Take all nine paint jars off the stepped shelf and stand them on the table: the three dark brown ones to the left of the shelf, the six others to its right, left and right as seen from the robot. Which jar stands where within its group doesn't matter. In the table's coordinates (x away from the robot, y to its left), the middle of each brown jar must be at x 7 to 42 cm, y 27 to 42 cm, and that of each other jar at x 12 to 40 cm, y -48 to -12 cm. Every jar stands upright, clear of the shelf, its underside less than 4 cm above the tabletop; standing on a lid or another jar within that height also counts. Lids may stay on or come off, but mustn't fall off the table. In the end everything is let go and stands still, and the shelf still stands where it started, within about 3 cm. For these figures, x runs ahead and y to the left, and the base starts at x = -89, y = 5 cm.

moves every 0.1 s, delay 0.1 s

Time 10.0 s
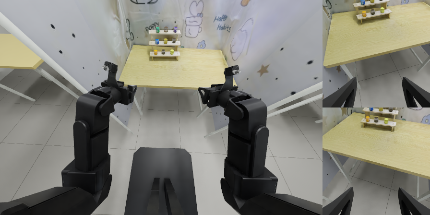C561 R549576321476545586596500527060e582605222 L466576323528545585595501468060e430605226

B520493504
B520493504
B520493505
B520492505
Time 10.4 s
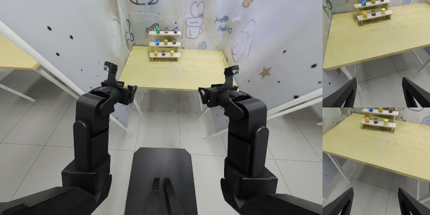C561 R552576320475545586596500528060e585604222 L468576322527545585595501469060e433605224

B520492505
B520492504
B520492504
B520493504
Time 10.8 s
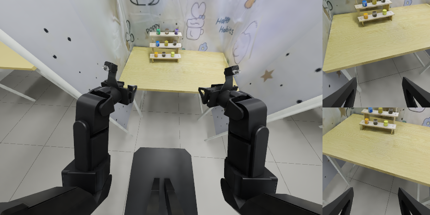C561 R550577319476545586596500527060e583606220 L467577321528545585595501468060e431606224

B520493504
B519493504
B519493505
B519492505
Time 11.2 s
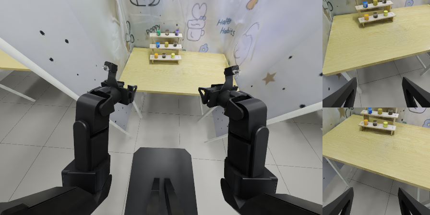C561 R551577319475545586596500528060e585605221 L468577321527545585595501469060e433606224

B520492505
B520492504
B520492504
B520493504
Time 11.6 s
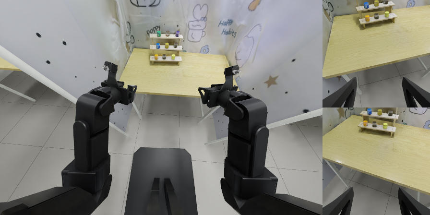C562 R551578318477545586597500526060e582607219 L467578321529545584595501467060e430607224

B520493504
B520493505
B520493505
B520492504
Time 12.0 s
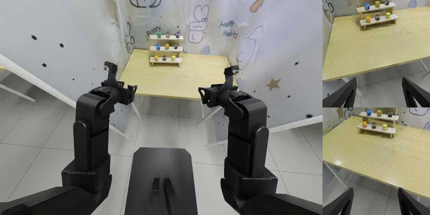C561 R548577318476545586596500527060e580605219 L465577321528545585595501468060e428606224

B519492504
B519492504
B519492505
B520493505
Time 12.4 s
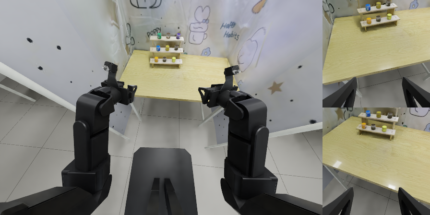C561 R549576319475545586596500528060e583605220 L466576320527545585595501469060e431605222

B520493504
B520493504
B520492504
B520492504
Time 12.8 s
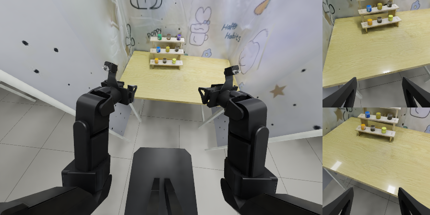C561 R552574324475545586596500527060e585603225 L468574326528545585595501469060e433603228

B520492505
B520492505
B519493505
B519493504
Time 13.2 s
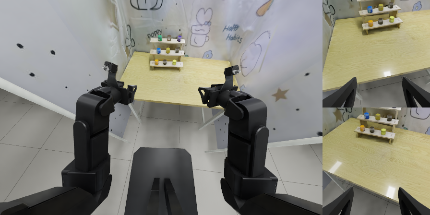C561 R550576317476545586596500527060e582604218 L467576319528545585595501468060e430605222

B519493504
B520493504
B520492504
B520492504
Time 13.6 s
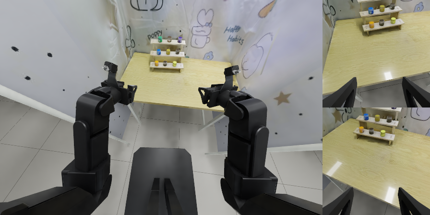C561 R550575320475545586596500528060e583603222 L467575322528545585595501469060e431604225

B520492505
B520492505
B520493505
B520493504
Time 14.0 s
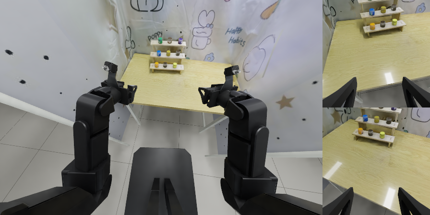C561 R554577318475545586596500527060e587606220 L471577321528545585595501469060e435606223

B519493504
B519492504
B519492504
B519492504
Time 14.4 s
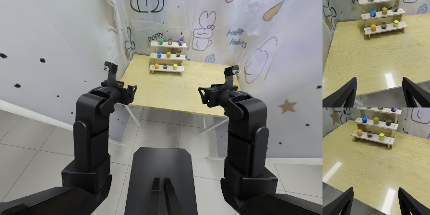C562 R554581320475545586596500528060e587610221 L471581322528545585595501469060e435610224

B520492505
B520493505
B520493505
B520493504
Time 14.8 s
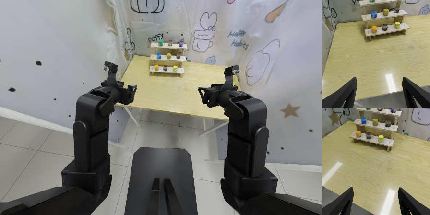C561 R550579323475545586596500528060e583607225 L466579325527545585595501469060e431608227

B520492504
B520492504
B520492504
B520492504
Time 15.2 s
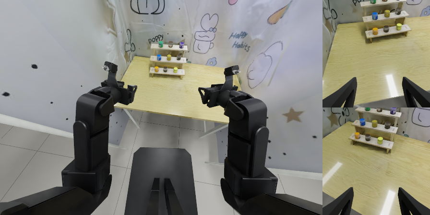C561 R548575315475545586596500528060e582604217 L465575317527545585595501470060e430604219

B519492505
B519492505
B519493505
B519493504
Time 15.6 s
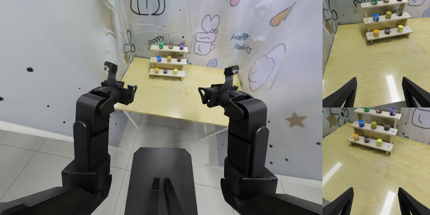C561 R549578318476545586596500527060e582606220 L466578321528545585595501468060e430606224

B520493504
B520492504
B520492504
B520492504
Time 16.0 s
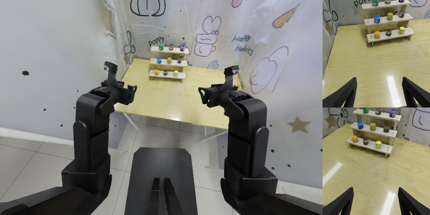C561 R546578318476545586596500526060e578606219 L463578321529545585595501468060e426607224

B520492505
B520492505
B519493504
B519493504
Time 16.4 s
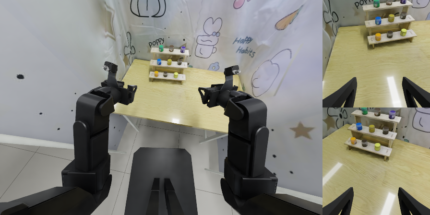C562 R553576319475545586596500527060e586605221 L470576321528545585595501469060e434605224

B519493504
B519492505
B520492505
B520492505
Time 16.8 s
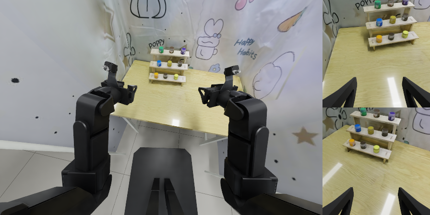C562 R549578317475545586596500528060e582606218 L466578319528545585595501469060e430607221

B520492504
B520492504
B520492504
B520492504
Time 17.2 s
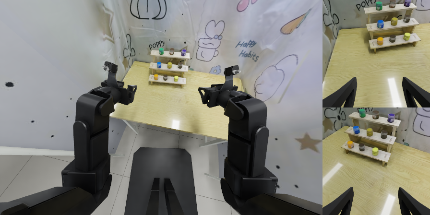C561 R552579322476545586596500527060e585607223 L469579324528545585595501468060e433608227

B519493504
B519493504
B519493505
B519492505
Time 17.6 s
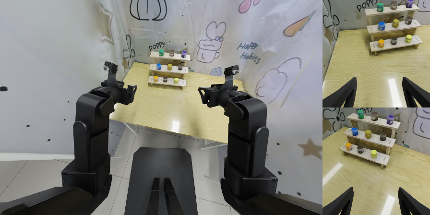C561 R550578319475545586596500528060e584606220 L467578320527545585595501470060e432606222

B520492505
B520492504
B520492504
B520492504
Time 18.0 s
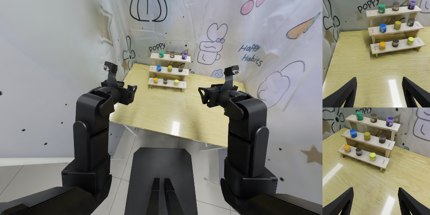C562 R552574319476545586596500527060e585603220 L469574321528545585595501468060e433603224

B520492504
B519492505
B519493505
B519493504
